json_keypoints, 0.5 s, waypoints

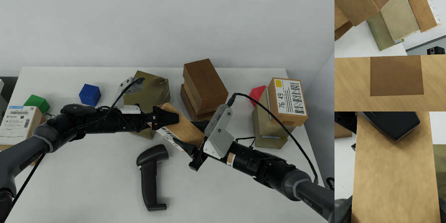R 320 -73 167, 55 78 -29, 83 -53 14, 52. L 347 -22 187, 22 -91 -36, -41 -42 81, 93. Camera -19 -9 779, 55 -3 -83, -1 -100 3
{"right": {"points": [253.6, -166.7, 201.1, 289.9, -53.5, 161.6, 349.8, -91.9, 171.9]}, "left": {"points": [319.8, 86.4, 230.0, 323.5, -46.1, 232.4, 369.9, 1.6, 141.2]}}

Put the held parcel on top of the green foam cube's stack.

{"right": {"points": [253.9, -166.1, 201.9, 307.9, -64.6, 164.4, 333.3, -81.1, 168.8]}, "left": {"points": [320.0, 87.2, 233.3, 322.2, -44.7, 233.7, 368.7, 1.5, 145.6]}}
